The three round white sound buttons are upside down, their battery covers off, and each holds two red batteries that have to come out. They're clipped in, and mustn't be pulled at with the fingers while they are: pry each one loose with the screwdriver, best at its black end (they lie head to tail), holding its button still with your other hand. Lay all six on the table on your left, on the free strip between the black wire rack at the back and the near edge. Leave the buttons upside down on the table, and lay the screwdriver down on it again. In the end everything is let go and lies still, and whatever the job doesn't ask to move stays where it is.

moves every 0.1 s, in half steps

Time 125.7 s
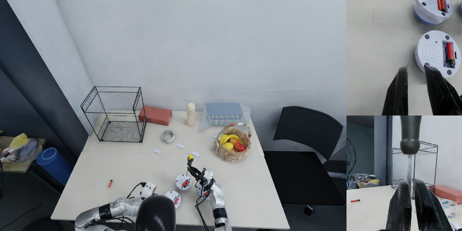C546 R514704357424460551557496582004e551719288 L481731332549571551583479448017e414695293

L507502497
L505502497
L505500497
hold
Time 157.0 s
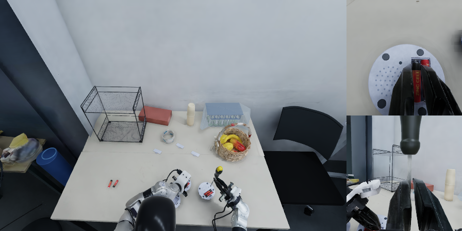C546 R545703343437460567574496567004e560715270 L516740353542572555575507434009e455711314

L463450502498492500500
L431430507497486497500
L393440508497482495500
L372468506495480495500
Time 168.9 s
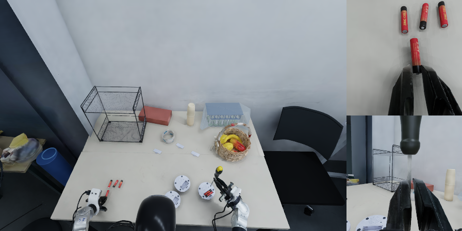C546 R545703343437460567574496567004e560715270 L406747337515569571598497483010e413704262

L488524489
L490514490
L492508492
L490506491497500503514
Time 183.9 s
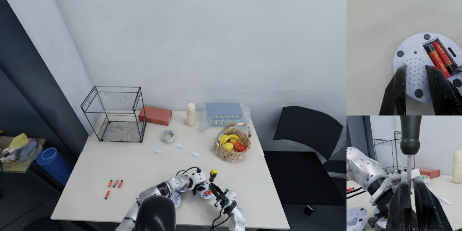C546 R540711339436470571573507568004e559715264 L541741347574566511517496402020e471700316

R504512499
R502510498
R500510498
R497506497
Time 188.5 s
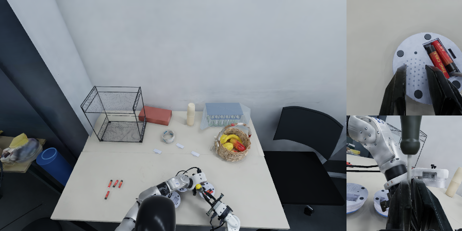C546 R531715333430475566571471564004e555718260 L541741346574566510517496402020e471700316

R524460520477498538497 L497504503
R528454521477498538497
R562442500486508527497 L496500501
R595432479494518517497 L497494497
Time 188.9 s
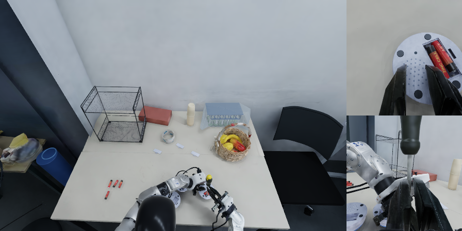C546 R539708334437471572576493564004e559713259 L541741346574567511517497402020e471700316

R615448465502522511497 L497492495
R617464465506522508497 L497490495
R594484474505518505497 L501488494
R568492481502514502497 L503484495
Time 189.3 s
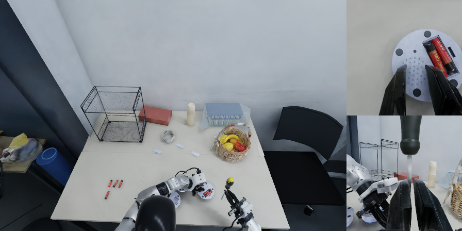C546 R557703329448467579584497554004e561709254 L540741345572569511518497402020e469700317

R533494489 L507470495
R516496493 L509458496
R505496497 L518458494503486497500
R505496497 L530458493509472498500
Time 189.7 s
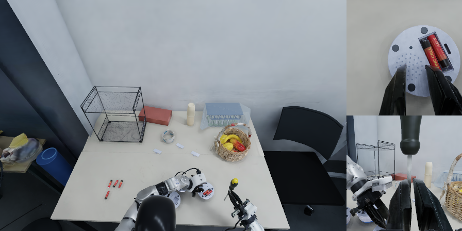C546 R559703328450466580585498553004e561708254 L539740344568572514524497403020e469700317

R502496498 L536464488513462499500
R502496498 L536470488512458501500
L535472490512456501495
L532472493514456501495
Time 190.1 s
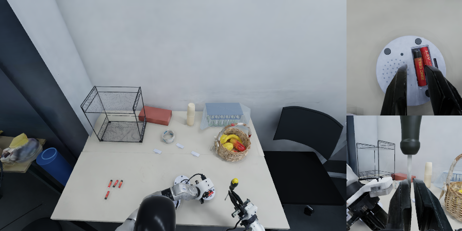C546 R560703328450467580585497553004e561708254 L545739340558574534546505411017e475703313

L520476501509470498500
L508478510505484495500
L505480513504492493500
L510480509502496492500
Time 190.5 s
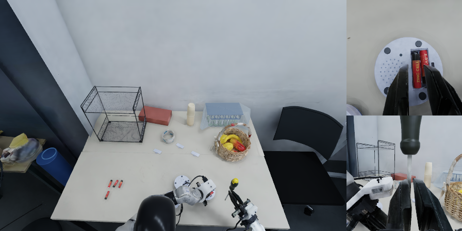C546 R560703328449467580585497553004e561708254 L545738340553574541553508416016e479704310

L511478505502498490500
L513478505502498490500
L512480503504500491500
L507488504
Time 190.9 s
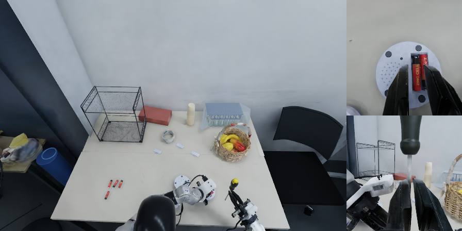C546 R560703328449467580585497553004e561708254 L546736340555572542554507416016e479704310

L506492501
hold
hold
hold
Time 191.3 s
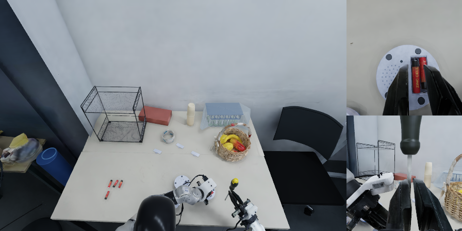C546 R560703328449467580585497553004e561708254 L547736340556571542554507416016e479704310

hold
L503508503500498500500
L509512504
L511514505500496500500
L509514506
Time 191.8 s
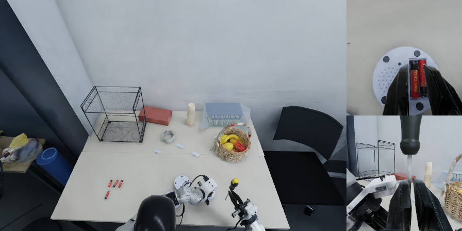C546 R560703328449467580585497553004e561708254 L548737341555572542556506417016e480703310

L505516503
L502518502
L500512502
L500512500
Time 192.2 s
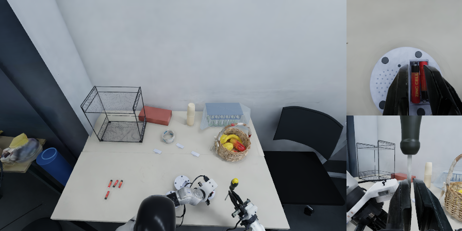C546 R560703328449467580585497553004e561708254 L549739341555571543556506418016e481703309

L500512498
L498510498
L498506498
L498506498
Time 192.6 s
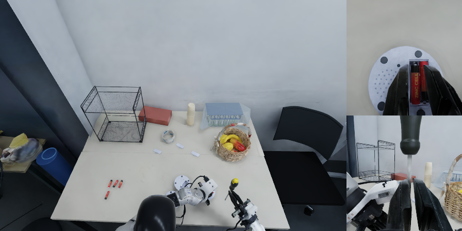C546 R560703328449467580585497553004e561708254 L549740341555571543556506418016e481704309

L498504500
L498504498
L498504500
L498504500
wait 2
L500502500498500500495
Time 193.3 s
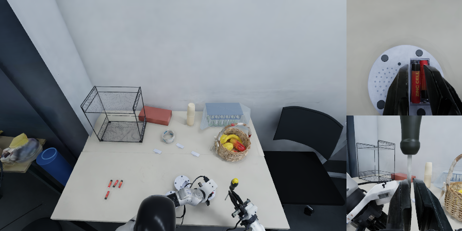C546 R560703328449467580585497553004e561708254 L549740341555571543556506417015e481704309

L500502500498500500495
L498502500500500500495
L498502500500500502495
L498500500500500502495
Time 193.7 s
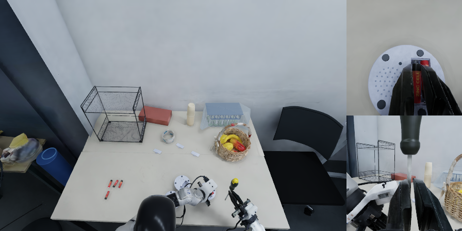C546 R560703328449467580585497553004e561708254 L549740341556571543556506417009e480704309

L500502500500500502495
L500500500500500500495
L500500500500500500495
L500498500500500500508
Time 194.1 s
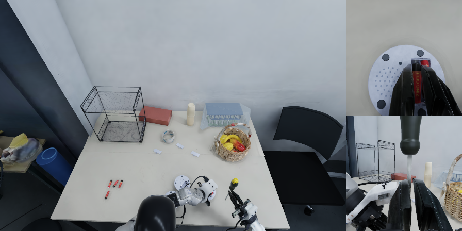C546 R560703328449467580585497553004e561708254 L549741341555572543556506417009e481704309

hold
hold
hold
L500486500
L500472500
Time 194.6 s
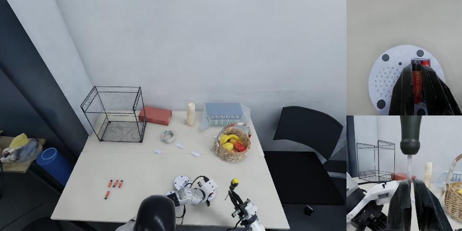C546 R560703328449467580585497553004e561708254 L548740341554572543556507417009e480705309

L465450500504492493500
L434432503506486485500
L390446504511480478500
L376458496516482475500
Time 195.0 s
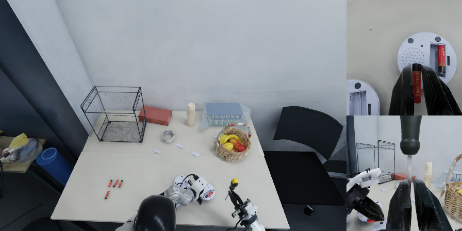C546 R560703328449467580585497553004e561708254 L533734342554568550565505424009e469712309

L364474494513482480500
L364472496509482488500
L368472494502482490500
L359482499499478496500
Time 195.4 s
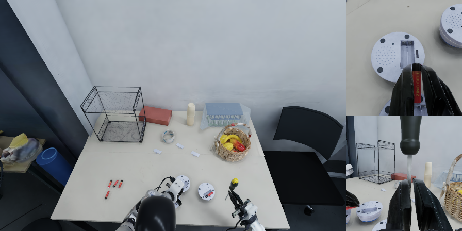C546 R560703328449467580585497553004e561708254 L507733342549564559574504433009e450721303

L357486498497478495500
L359486499497480495500e376482459
L356488500499478496500e368466447
L365484498498478491500
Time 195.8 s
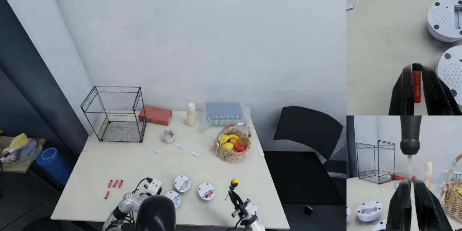C546 R560703328449467580585497553004e561708254 L480733342539566564583505444009e430719294

L369484499499478487500
L357482508500476492500
L349480515503474495500e434446411
L345482516505472497500e445442416
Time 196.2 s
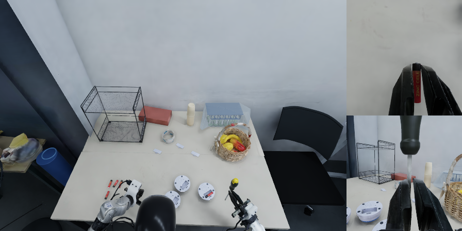C546 R560703328449467580585497553004e561708254 L455734340533569565589499455009e417712279

L342478519504470499500
L346478520500472500500
L348496517492474506500
L354518512484474507500
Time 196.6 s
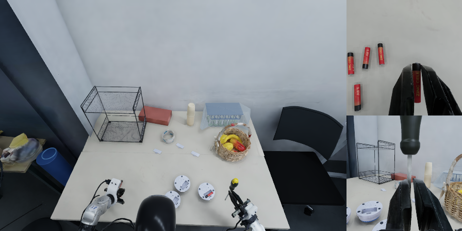C546 R560703328449467580585497553004e561708254 L430734341523572565595498469009e412704270

L375560508482472508500
L390594506482472508500
L434586501489482504500
L461558501497492505500
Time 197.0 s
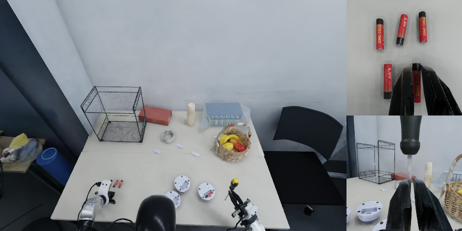C546 R560703328449467580585497553004e561708254 L415747342513579560598497482009e412704272

L484528500
L487510503
L488508497
L489508493
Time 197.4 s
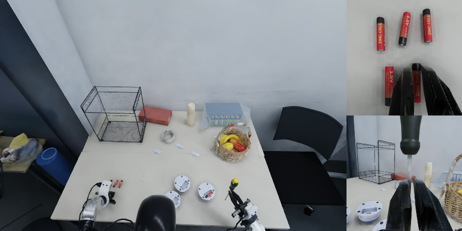C546 R560703328449467580585497553004e561708254 L415749343513578561598499481009e412705272

L489506493496496501514
L490506491496496501508
L491504496
L493496503
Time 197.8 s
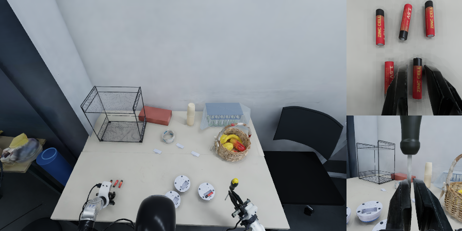C546 R560703328449467580585497553004e561708254 L414750342512579559598498482017e412705272

L494496501
L496496501
L496496501
L498498502
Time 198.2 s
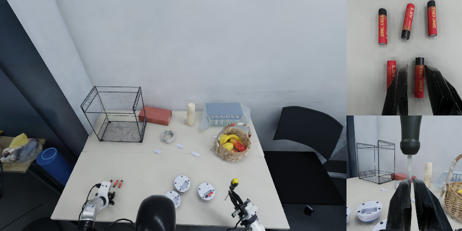C546 R560703328449467580585497553004e561708254 L414750342512579560599499483017e412705272

hold
hold
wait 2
L500486500
L502472500
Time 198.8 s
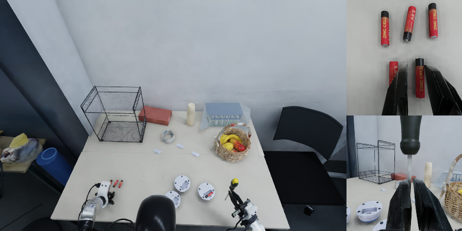C546 R560703328449467580585497553004e561708254 L413749342511579560599499483017e412704271

L533432499503510497500
L563400496508518492500
L602406495515526487500
L625430494518526484500
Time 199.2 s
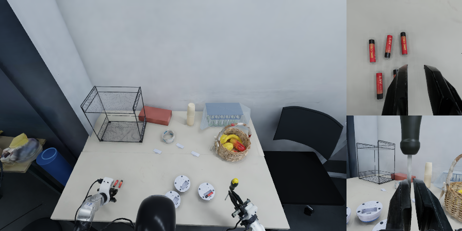C546 R560703328449467580585497553004e561708254 L425734342521574563596496473017e411701272

L647464493514526485500
L658484491507526487500
L668502483496530491500
L667512479489530493500
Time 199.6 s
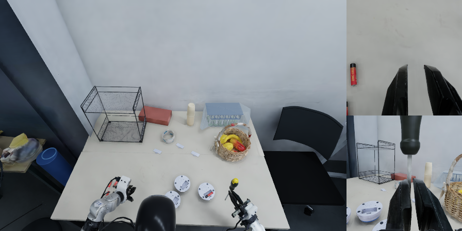C546 R560703328449467580585497553004e561708254 L451729343535567565591492459017e415708279

L668516475487532495500
L671522471485532494500e542514587
L668516475487530493500e555512591
L666518474485530493500
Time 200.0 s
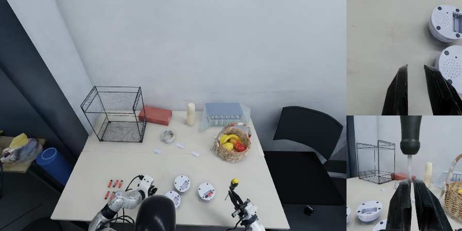C546 R560703328449467580585497553004e561708254 L480728341549567556582487444017e423712295

L666520474485530493500
L661518479488528497500
L658514483492528498500
L655514486494526501500
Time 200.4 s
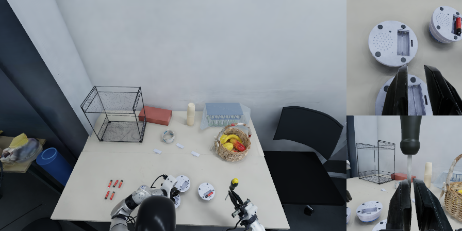C546 R560703328449467580585497553004e561708254 L509729338561567542570479432017e442714308

L655514486488528506500
L657512487485532511500
L629530491484530517500
L606546493486526517500
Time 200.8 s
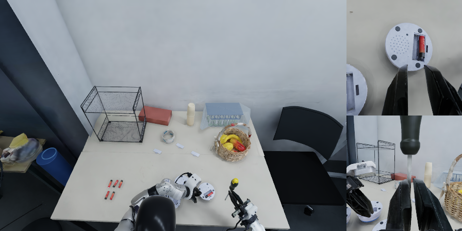C546 R560703328449467580585497553004e561708254 L535731336565572524558474423017e463706315

L569544493489518514500
L548530495494514509500
L523514497499508506500
L513504497503506503500
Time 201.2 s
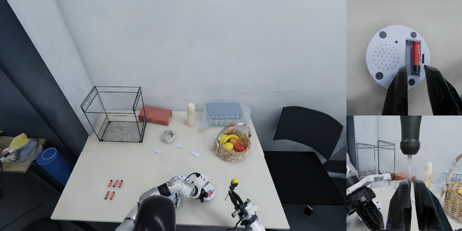C546 R560703328449467580585497553004e561708254 L542736337562577517555472421017e472700316

L508498492504506501500
L510494490504506501500
L510494490504506501500
L508496492504506501500
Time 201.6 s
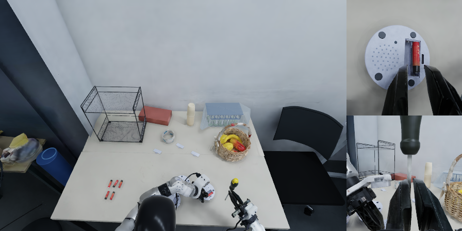C546 R560703328449467580585497553004e561708254 L542736336562577516555473421017e472700316

L508496492504506501500
L505494495
L502496498
hold
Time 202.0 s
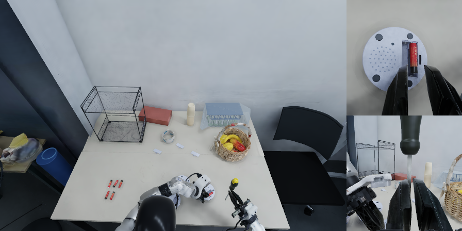C546 R560703328449467580585497553004e561708254 L543736336562577516553474420017e473700316

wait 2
L502508498501502496500
L502514498499502494500
L504518499500502490500
L501516504499502494500
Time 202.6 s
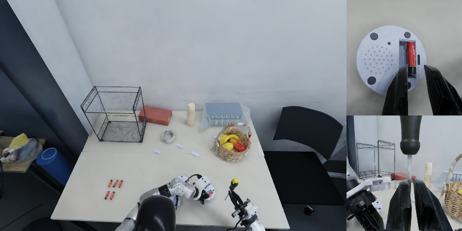C546 R560703328449467580585497553004e561708254 L544738335565575515551473418017e472701315

L502514500
L500516500
L502514500
L502516498
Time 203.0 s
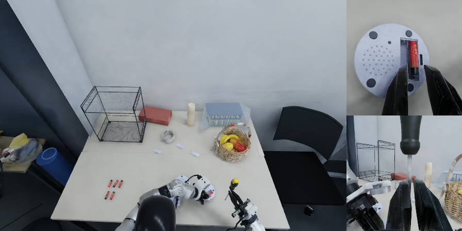C546 R560703328449467580585497553004e561708254 L544740335565574515550473418017e472702315

L500512500
L498508500
L498504500
L498504500
L498504502
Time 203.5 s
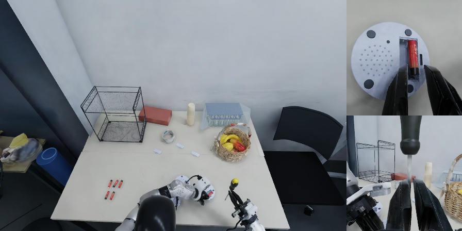C546 R560703328449467580585497553004e561708254 L544740335566574515550472418017e472702315

L498504502
hold
hold
hold
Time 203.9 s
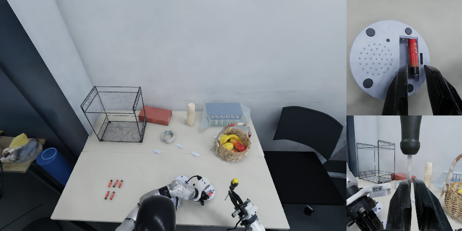C546 R560703328449467580585497553004e561708254 L544741335566574515550472418017e472703315

hold
L500502502
L499502504
L499502504
hold
L500500502500500500495
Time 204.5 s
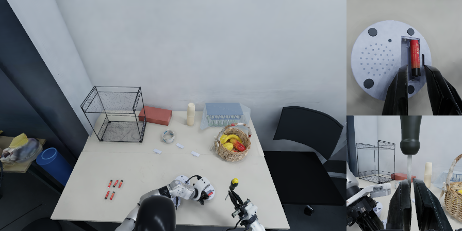C546 R560703328449467580585497553004e561708254 L544741335566574515550471418016e472703315

L500500500502500500495
L500500500502500500495
L498500500502500500495
L498500500500500500495
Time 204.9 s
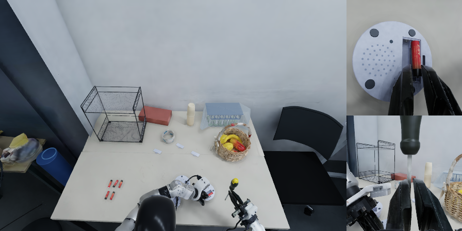C546 R560703328449467580585497553004e561708254 L544741335566574515550472418010e472703315

L500500498500500500495
L500500500500500500495
L500500500500500500495
L500500500500500500508
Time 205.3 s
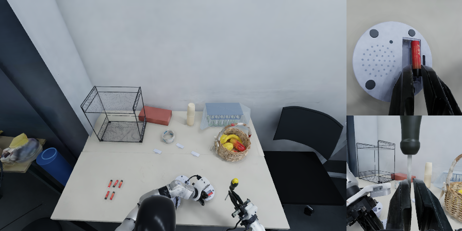C546 R560703328449467580585497553004e561708253 L544741336566574515550472418009e472703315

hold
hold
hold
R500504510487502493497 L500488500
R501508523472506487497 L498474500
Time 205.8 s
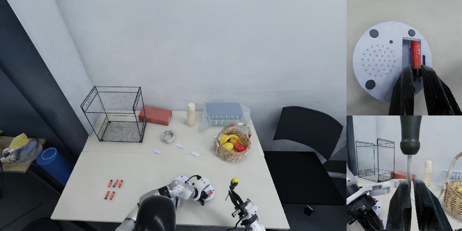C546 R560703329450472582585497552004e562706253 L544741336565574516551473418009e470704315

R499512531463506483497 L466448498505490495500
R499516533461508483497 L433426499510480490500
R501518533461508483497 L393438494518472484500
R503520531461510483497 L375454490525472479500
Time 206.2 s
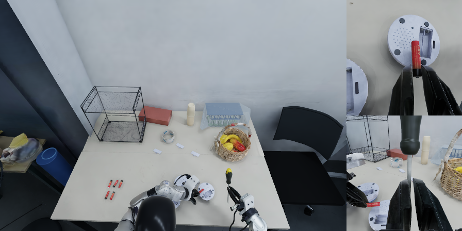C546 R560707334451499587587501549004e566696253 L528735337564571530562475425009e458710313

R507526530460510485497 L363470489524474487500
R509528531462510485497 L364470494520476494500e396538441
R512530529462510485497 L364472494515478499500e401518438
R515534526462512485497 L360480493512478501500
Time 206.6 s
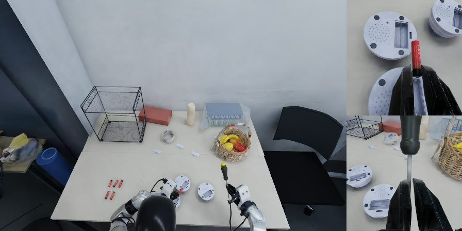C546 R561713339456527586589502545004e569688257 L502733336558566547574481435009e437718301

R515536524462512485497 L355482498512476503500
R517538524462512485497 L357484496512476501500
R520544521462514485497 L359484497512478501500
R525550518460516485497 L355480506514476501500
